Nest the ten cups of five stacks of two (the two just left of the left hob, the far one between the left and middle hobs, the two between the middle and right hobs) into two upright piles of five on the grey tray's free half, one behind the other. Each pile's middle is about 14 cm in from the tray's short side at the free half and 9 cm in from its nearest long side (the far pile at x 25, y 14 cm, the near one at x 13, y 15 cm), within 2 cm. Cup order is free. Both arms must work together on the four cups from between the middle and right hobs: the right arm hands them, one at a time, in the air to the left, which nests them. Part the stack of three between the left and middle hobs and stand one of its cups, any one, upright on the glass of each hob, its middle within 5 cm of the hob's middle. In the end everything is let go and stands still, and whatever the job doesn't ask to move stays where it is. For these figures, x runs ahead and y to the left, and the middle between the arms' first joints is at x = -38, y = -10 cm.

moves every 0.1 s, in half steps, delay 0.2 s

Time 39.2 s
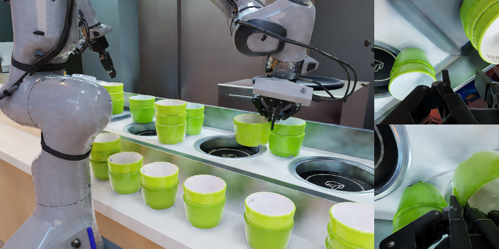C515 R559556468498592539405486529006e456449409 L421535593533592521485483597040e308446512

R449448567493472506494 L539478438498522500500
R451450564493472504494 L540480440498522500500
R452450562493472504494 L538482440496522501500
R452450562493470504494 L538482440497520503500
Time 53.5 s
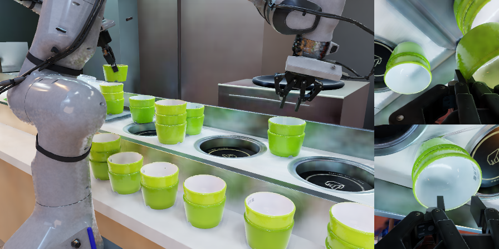C515 R578547482490593535404482520040e472458426 L421530599531593520484485598006e309447514

R547512490503520493500 L484498518502490498495
R547510490503520493500 L485498518502490498495
R545510490503518495500 L485498516502490498495
R543510490501516496500 L487498513502492500495
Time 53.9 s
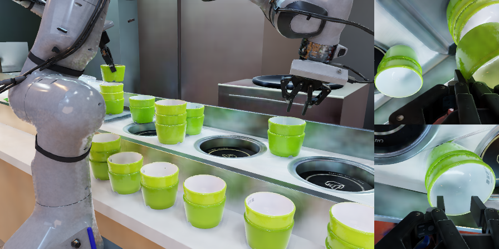C515 R582549479492593536405482525040e474460426 L418531602530593521481484597006e309447515

R541510491501516496500 L489498513502492500495
R539510491501516494500 L489498513502492500495
R539510491503516493500 L489498513502492498495
R536506494503514493500 L490498510502494498495
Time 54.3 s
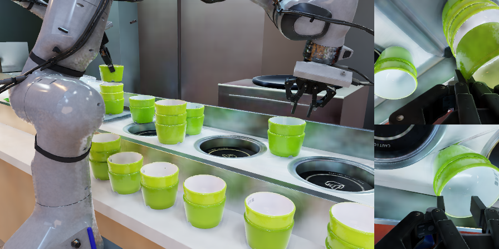C515 R584550477494593536406482529040e475460427 L417531604530593522478484596006e309447515

R530504497503512495500 L493498506
R529502500503512495500 L497496503
R525502503503510495500 L500496500
R523502503501510496500 L500496500
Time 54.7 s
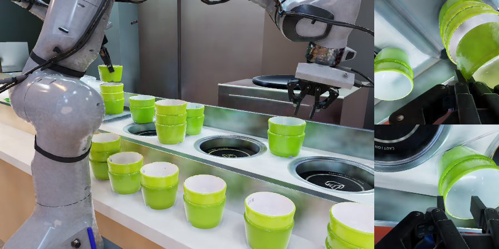C515 R586551476495593536407482531040e476461427 L415532606530593523477484596006e309447515

R523502501501510494500 L500496500
R521504501501508494500
R513504501501506496500
R505502503
